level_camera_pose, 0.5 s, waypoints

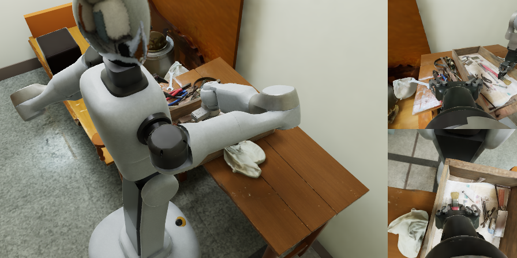R 39 1110 841, -13 99 -11, -66 0 75, 28. L -108 1006 1108, 79 58 21, 27 -1 -96, 102. Camera 1130, 0 76 65, 100 0 0
R510778460487599489434500575028 L473752527579558521527499404102

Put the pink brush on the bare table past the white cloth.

R510764460488599489434500575000
